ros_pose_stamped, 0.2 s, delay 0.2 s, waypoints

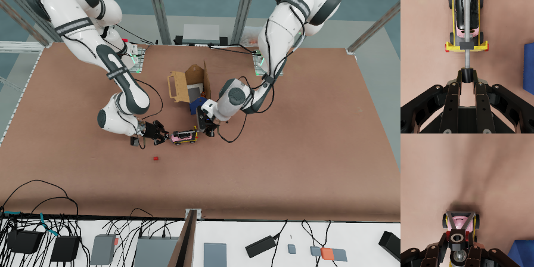R 574 -161 95, -8 52 -85, -99 -15 0, 33. L 540 54 103, 4 -31 -95, -99 -14 0, 20. Camera 839 28 932, -32 0 -95, -2 100 1
right_pose: {position: {x: 0.5739, y: -0.1605, z: 0.0949}, orientation: {x: -0.732, y: 0.625, z: 0.205, w: 0.178}}
right_gripper: {position: 0.0326}
left_pose: {position: {x: 0.5404, y: 0.0539, z: 0.1028}, orientation: {x: 0.745, y: -0.647, z: 0.120, w: 0.107}}
left_gripper: {position: 0.0200}

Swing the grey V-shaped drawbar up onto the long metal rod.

right_pose: {position: {x: 0.5738, y: -0.1615, z: 0.0911}, orientation: {x: -0.732, y: 0.626, z: 0.204, w: 0.178}}
right_gripper: {position: 0.0004}
left_pose: {position: {x: 0.5421, y: 0.0472, z: 0.1019}, orientation: {x: 0.748, y: -0.644, z: 0.117, w: 0.109}}
left_gripper: {position: 0.0000}
